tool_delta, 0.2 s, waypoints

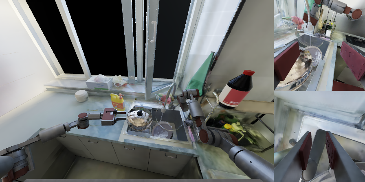R 457 705 677, 29 89 36, 15 33 -93, 21. L -113 557 459, 98 17 14, 16 -17 -97, 62. Base. Camera 1034, -2 58 82, 100 3 0

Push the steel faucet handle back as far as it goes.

R499497501499500500499 L500500500500500500501 B500500500
